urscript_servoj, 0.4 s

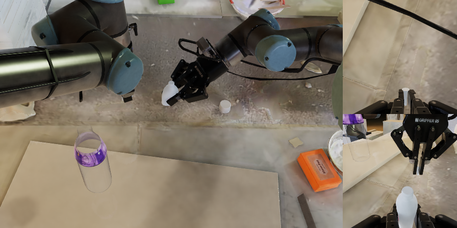R joints 100 -42 76 -106 -36 68, 616 -34 44, -32 77 -56, 92 39 0, 27. L joints 46 -51 78 -119 -94 26, 606 78 59, 0 -9 -100, 94 35 -4, 11. Camera -11 -12 748, 63 -3 -78, -1 -100 3
servoj([1.7473, -0.7269, 1.3186, -1.8425, -0.6202, 1.1839]) # right
rq_move(175) # right
servoj([0.8071, -0.8985, 1.3563, -2.0836, -1.6435, 0.4512]) # left
rq_move(224) # left

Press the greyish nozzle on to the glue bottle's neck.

servoj([1.8005, -0.5910, 0.9473, -1.3026, -0.4349, 0.7696]) # right
rq_move(255) # right
servoj([0.9770, -1.0030, 1.5657, -2.7407, -2.1659, 0.5983]) # left
rq_move(254) # left
